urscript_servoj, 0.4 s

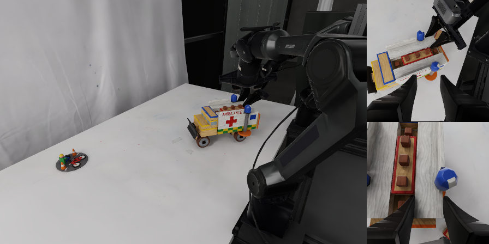R joints 28 70 -32 33 28 -47, 225 -119 140, 38 47 -80, 76 -65 -1, 39. L joints -40 66 -53 -30 46 34, 175 33 253, 23 -64 -73, -90 -43 10, 35. Camera -47 715 497, 50 -73 -47, -83 -56 0
servoj([0.4882, 1.2252, -0.5636, 0.5736, 0.4882, -0.8288]) # right
rq_move(156) # right
servoj([-0.7011, 1.1576, -0.9240, -0.5162, 0.7974, 0.5879]) # left
rq_move(166) # left

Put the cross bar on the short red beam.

servoj([0.4784, 1.2199, -0.5689, 0.5715, 0.5012, -0.8315]) # right
rq_move(117) # right
rq_move(164) # left
